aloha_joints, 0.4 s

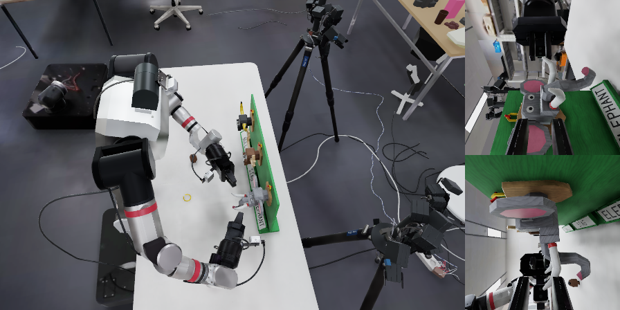R joints -21 -48 25 -50 20 -79 46, 313 -244 195, 41 91 -3, -3 -2 -100, 22. L joints -28 22 -45 -76 155 32 -40, 312 -84 197, 36 -93 -1, -2 0 -100, 22. Camera 231 -695 1285, 7 57 -82, 99 -13 0
[-0.494, 0.384, -0.794, -1.324, 2.711, 0.552, -0.705, 0.25, -0.362, -0.832, 0.437, -0.876, 0.347, -1.385, 0.802, 0.25]

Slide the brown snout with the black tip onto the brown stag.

[-0.494, 0.384, -0.794, -1.324, 2.711, 0.552, -0.705, 0.26, -0.360, -0.866, 0.489, -0.894, 0.286, -1.377, 0.786, 0.25]
